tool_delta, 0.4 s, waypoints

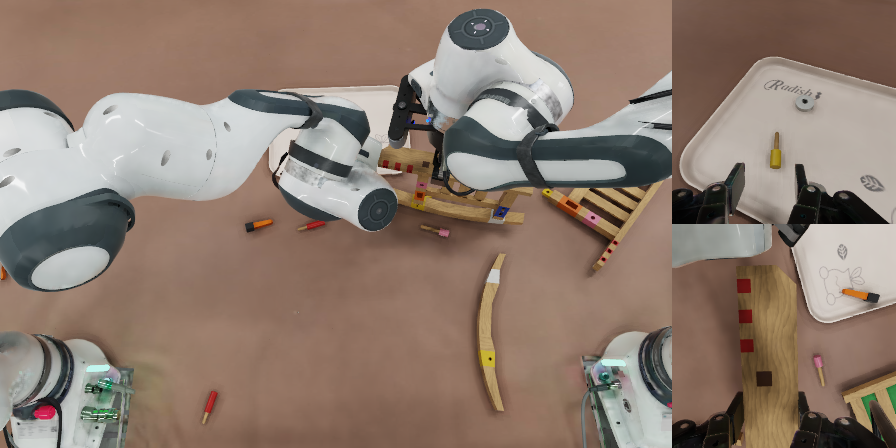R 170 853 425, 4 100 -2, 24 1 97, 43. L -56 981 516, -29 71 64, 91 0 42, 42. Camera 1034, -2 94 35, 100 2 0

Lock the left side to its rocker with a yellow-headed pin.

R500500500500500500460 L498500525499501501501
